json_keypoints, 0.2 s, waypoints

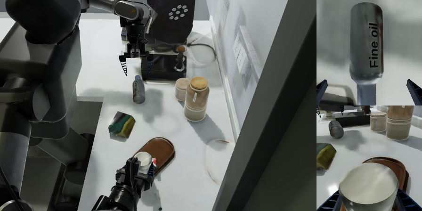R 307 -170 72, 25 93 -27, 96 -26 -1, 62. L 254 325 87, 5 -50 -87, -99 -11 1, 100. Camera 373 -691 912, -1 70 -72, 100 2 0
{"right": {"points": [277.3, -281.3, 104.3, 267.7, -158.8, 72.9, 347.2, -180.5, 72.1]}, "left": {"points": [247.9, 384.4, 191.4, 194.1, 318.4, 87.7, 313.1, 331.2, 87.0]}}

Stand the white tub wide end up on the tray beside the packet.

{"right": {"points": [277.1, -281.3, 102.9, 259.6, -156.7, 71.7, 354.5, -182.3, 70.9]}, "left": {"points": [247.9, 385.0, 191.8, 193.9, 319.1, 88.1, 313.4, 331.9, 87.4]}}
